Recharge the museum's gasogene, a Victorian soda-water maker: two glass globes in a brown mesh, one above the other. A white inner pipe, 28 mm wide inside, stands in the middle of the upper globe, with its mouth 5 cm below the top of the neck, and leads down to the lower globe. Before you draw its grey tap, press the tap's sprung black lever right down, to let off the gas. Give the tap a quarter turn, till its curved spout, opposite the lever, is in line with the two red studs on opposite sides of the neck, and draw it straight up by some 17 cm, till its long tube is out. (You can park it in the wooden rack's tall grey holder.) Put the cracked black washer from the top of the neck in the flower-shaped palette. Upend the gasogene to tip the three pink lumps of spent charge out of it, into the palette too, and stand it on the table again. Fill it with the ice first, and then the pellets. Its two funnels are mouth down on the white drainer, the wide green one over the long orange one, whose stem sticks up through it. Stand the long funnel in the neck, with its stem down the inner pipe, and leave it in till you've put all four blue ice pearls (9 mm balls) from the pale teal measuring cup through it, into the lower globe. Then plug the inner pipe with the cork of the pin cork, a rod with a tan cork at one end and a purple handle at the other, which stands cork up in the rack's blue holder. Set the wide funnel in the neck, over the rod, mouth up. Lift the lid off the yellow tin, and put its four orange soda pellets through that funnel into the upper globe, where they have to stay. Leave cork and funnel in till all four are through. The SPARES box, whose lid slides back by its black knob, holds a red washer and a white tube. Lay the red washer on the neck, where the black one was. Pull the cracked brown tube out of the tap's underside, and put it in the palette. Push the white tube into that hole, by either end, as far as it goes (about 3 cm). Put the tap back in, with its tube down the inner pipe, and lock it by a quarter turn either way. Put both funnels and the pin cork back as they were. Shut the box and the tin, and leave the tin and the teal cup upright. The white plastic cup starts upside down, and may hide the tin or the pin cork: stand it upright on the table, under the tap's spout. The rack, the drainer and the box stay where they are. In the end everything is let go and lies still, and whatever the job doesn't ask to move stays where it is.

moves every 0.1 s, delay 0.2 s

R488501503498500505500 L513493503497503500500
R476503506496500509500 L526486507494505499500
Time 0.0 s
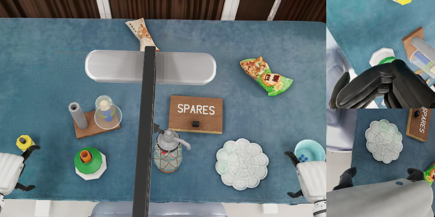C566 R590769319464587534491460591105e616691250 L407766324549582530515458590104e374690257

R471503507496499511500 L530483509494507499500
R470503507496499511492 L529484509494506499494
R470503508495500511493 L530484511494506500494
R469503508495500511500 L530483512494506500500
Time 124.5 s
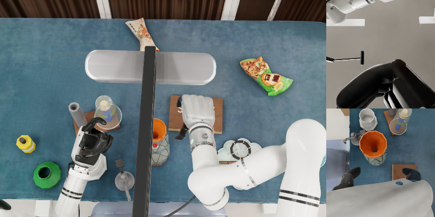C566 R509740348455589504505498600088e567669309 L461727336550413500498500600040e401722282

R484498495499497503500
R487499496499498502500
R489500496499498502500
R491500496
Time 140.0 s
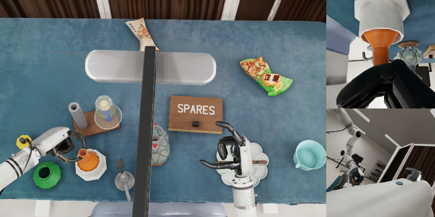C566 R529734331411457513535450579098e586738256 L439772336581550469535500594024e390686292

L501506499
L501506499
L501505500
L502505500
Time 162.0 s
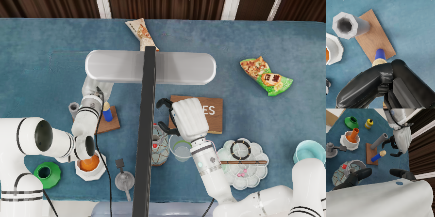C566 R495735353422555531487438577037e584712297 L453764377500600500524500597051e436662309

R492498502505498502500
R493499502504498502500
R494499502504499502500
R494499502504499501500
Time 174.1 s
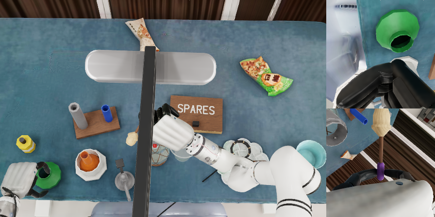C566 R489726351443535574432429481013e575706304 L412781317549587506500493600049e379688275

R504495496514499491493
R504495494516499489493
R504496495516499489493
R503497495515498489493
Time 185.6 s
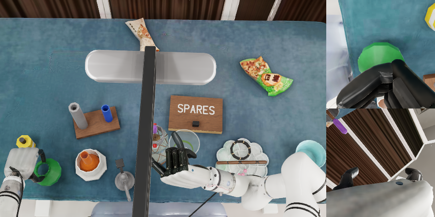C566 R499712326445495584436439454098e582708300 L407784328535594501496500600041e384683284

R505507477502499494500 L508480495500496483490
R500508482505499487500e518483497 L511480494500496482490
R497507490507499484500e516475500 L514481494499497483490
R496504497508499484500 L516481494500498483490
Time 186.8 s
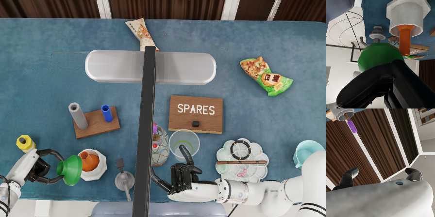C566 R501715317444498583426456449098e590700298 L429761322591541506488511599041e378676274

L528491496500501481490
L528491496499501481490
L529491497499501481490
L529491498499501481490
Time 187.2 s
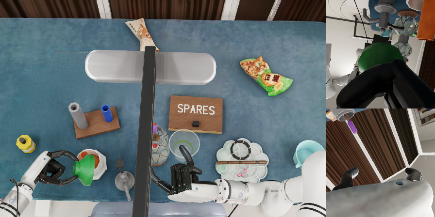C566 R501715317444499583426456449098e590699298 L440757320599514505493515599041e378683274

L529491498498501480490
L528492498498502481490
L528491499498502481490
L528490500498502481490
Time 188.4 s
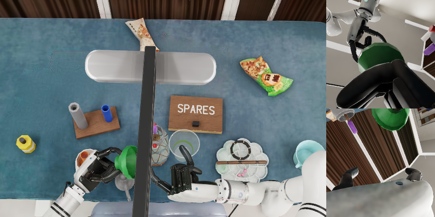C566 R501715317444499583426456449098e590699298 L472742320577436502518524595041e389711279

L523480503495503482490
L523479503495503482490
L520481503495503483490
L517484503495503486490
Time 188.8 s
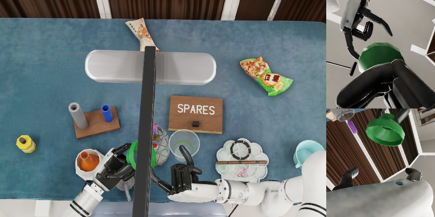C566 R501715317444499583426456449098e590699298 L481734322557418504529525593041e396718281

L513487503496502489490
L508493501497501494490e505506498
L507494501498501495490
L506494501497501494490
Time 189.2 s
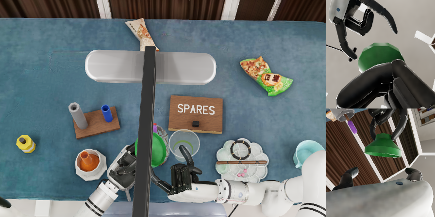C566 R501715317444499583426456449098e590699298 L487728323541409508536525590041e401721283

L507494501498501494490
L507495501498501496490
L506495501498501497490
L505496500498501496490
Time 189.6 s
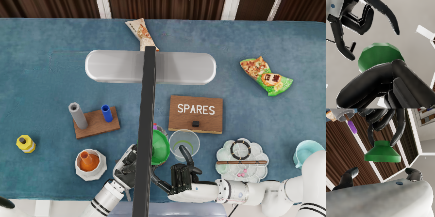C566 R501715317444499583426456449098e590699298 L489725323535407511539525589041e403723283

L505496501498501496490
L505496501498501496490
L503498501
hold
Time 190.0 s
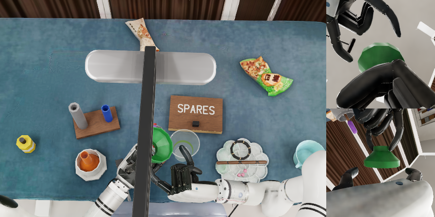C566 R501715317444499583426456449098e590699298 L491723324530405512541525588041e404724283

hold
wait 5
R496501506
R492501511
R492500510500501500500
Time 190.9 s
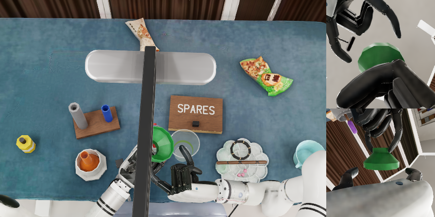C566 R501716317444499583426457449098e589699298 L491723324529405513542525587041e405724283

R494499507
R494499507
R494499507
R495499506
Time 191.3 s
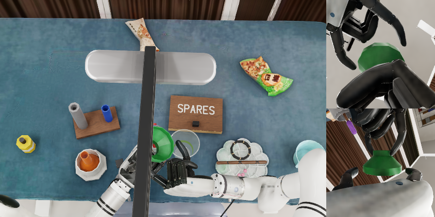C566 R499716321444499583425457449098e588700299 L491723324529405513542525587041e405724283

R496499506
R496499506
R495499505
R496499503
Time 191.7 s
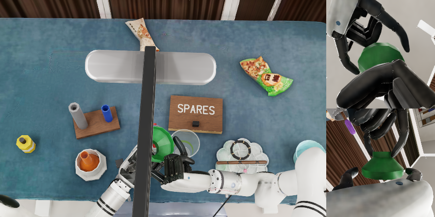C566 R497716323444499583425457449098e586700300 L491723324529405513542525587041e405724283

R498499502500500500469
R499499501500500500469
R499499501500500500488
R500499501500500500491
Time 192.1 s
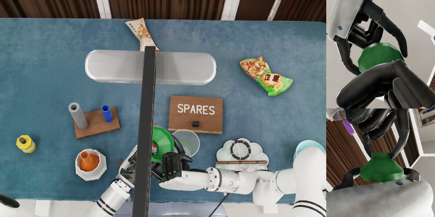C566 R496716324444499583425457449087e585700301 L492723324529405513542525587041e405724283

R500499501500500501491
R500499501500500501491
hold
hold
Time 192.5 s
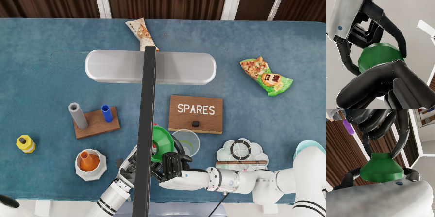C566 R496716324444499583425457449085e585700301 L491723324529405514542525587041e405724283

hold
hold
L500499499500500500521
L500499499500500500521
L500500499500500500509
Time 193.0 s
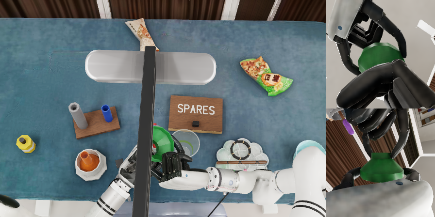C566 R496716324444499583426457449085e585700301 L491723324529405513542525587041e405724283

R499501499 L499501501500500500505
R499501498
hold
L496515498
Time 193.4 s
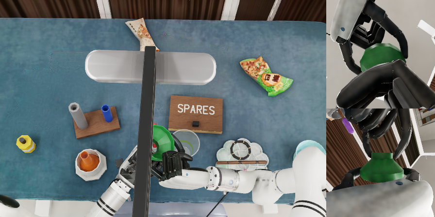C566 R496716325444499583426457449085e585700301 L492723323528405513542525587049e405724283

L491529496
L493526496
R499506510500500492490 L496515497503497506500
R497511520501500485490 L496510498505494510500
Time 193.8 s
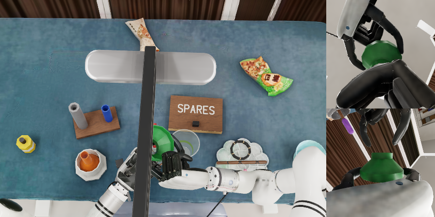C566 R496716324444499583426457449085e585699301 L489730323529405513542525587050e406726281

R497512529502501482490 L493509501505493513500
R497513529502501482490 L491508503505492515500
R497512532502501482490 L489508504505492516500
R497511532502500482490 L488509504504492517500
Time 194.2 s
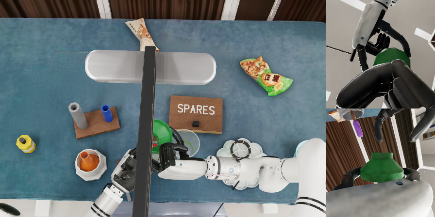C566 R495720332444510582419472449085e585690303 L488734322543410508531523592050e404727279

R497512527503500483490 L485509505503492517500
R498515521503500483490 L483509506503492516500
R499510512501500489490 L482509507503493517500
R500502505501501496490 L481509507502493517500
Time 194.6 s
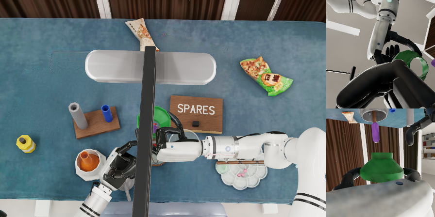C566 R494726343448523582415494448085e581679305 L483737324563423508514522597050e398723277

L478509507501492517500
L477510507500492517500
R501499502 L475510507500493517496
R501499502 L474510507500493518500
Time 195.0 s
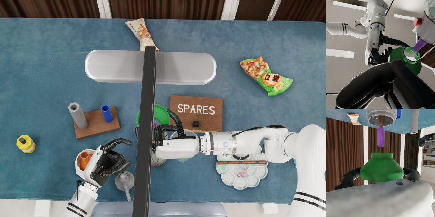C566 R493728345450526583414501448085e580676305 L475741326580441513498519598050e392718275

L472510508499493518500
L471510508498493517500
L470511508498494518500
L469511508498494518500
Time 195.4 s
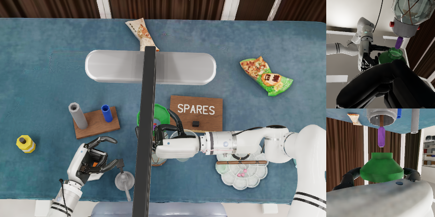C566 R493728345450526583414501448085e580676305 L465745329591464521484516597050e386711273

L468512508498494518500
L467512508497494518500
L466512508496495518495
L466511509496496518495
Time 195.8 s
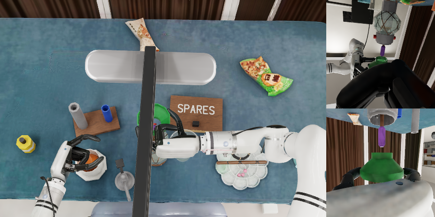C566 R493727345450526583414501449085e580676305 L453751333595490529472512595050e381702273

L467512508496497519500
L467512508495497518500
L480507505497498510500
L480506505497499510500
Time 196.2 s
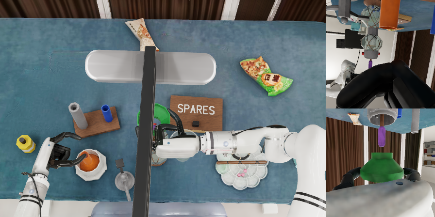C566 R493727345450526583414501449085e580676305 L440756336592518534464509593048e379693274

L474511506496500515500
L479507506497499511500
L480507506497500511495
L473511507495501515495e501482504
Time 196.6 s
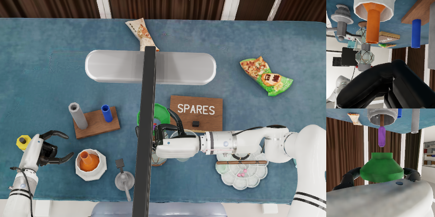C566 R493727345450526583414501449085e580676305 L430760338587535535461506592048e379686276

L478507506497500511500e500487501
L479506507497500511500
L474510508495501516500
L480506507497500511500
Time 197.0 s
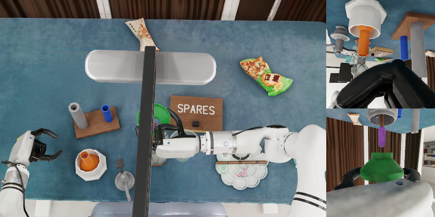C566 R493727345450526583414501449085e580676305 L421763340579552532461504592042e380681278

L481506507497502510500
L474511507494503515500
L467511510494503518495
L471511510495504518495
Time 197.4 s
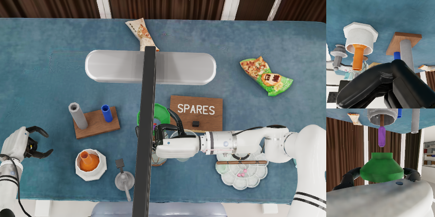C566 R493727345450526583414501449085e580676305 L412767343569568527462502593042e382676281

L473511510495505518500
L475510510495506517500
L477510509495507516500
L480510509496507516500
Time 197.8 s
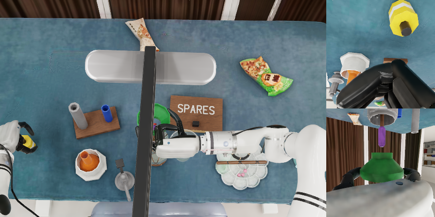C566 R493727345450526583414501449085e580676305 L400772347549586517468499595037e385673286

L490507505497505509500
L493506504497505508500
L489507504497506511500
L492506506498505509500
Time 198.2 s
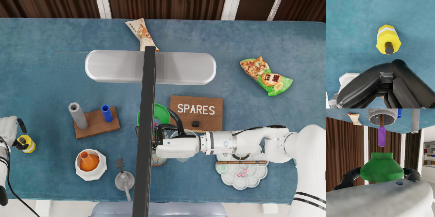C566 R493727345450526583414501449085e580676305 L392775350532594509477498597037e388672289

L495506503498506509500
L495505503498506509500
L496505503499505507500
L497504503499505506500
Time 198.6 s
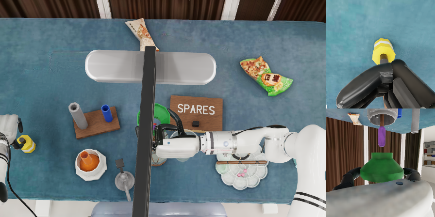C566 R494727345450526583414501449085e580676305 L388778351518598504486499599037e390673292

L498505502498506508500
L499505503498508510500
L500506502499508509500
L501503502500504505500
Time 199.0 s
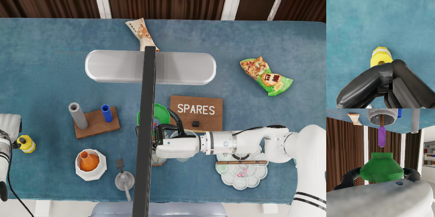C566 R494727345450526583414501449085e580676305 L386779352506600501494500600037e392674293

L502501501
L502500502
hold
hold
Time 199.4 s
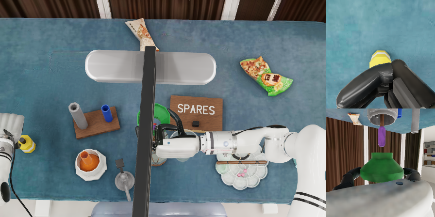C566 R494727345450526583414501449085e580676305 L386780352500600500499500600037e393676295

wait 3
R500507499
R501515498
R500524497
R499526498
R499519498
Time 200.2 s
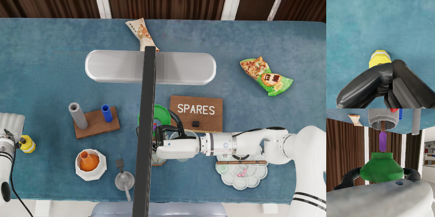C566 R494731345451525583414501449085e580679306 L387781353500600500499500600037e393676295

R499514497
R499514498
R499515497
R499512497
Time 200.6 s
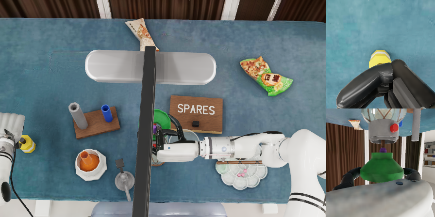C566 R494738345451525583414501449085e579685306 L387781353500600500499500600037e393676295

R499509498
R499505498
R499505498
R499507498
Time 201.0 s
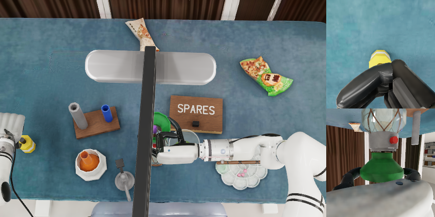C566 R494742345451525583414501449085e578689306 L387781353500600500499500600037e393676295

R499508497
R499510497
R499510497
R499510497
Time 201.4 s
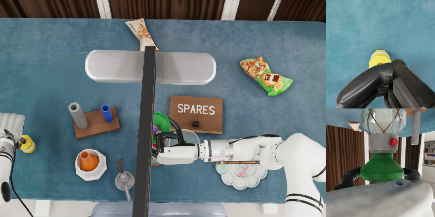C566 R494743346450524583414500449085e578691306 L387781353500600500499500600037e393676295

R499510496
R499510496
R500510496498499498490
R500510496498499498490
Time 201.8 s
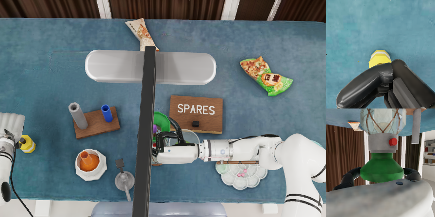C566 R494743346450523584414499449085e578692306 L387781353500600500499500600037e393676295

R499510495498499498490
R499510495498499497490
R499510496499499497490
R500507496499500497490
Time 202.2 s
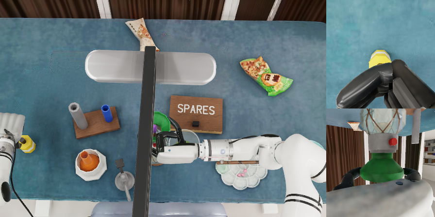C566 R494743346450523584414499449085e578692306 L387781353500600500499500600037e393676295

R500503496
R499499496
R499493498
R499495499
R499498500
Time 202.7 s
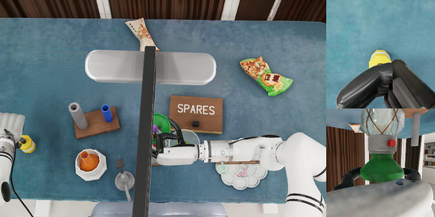C566 R494743345451526583414501449085e578690306 L387781353500600500499500600037e393676295

hold
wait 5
R500503500
R500505500
R500507500
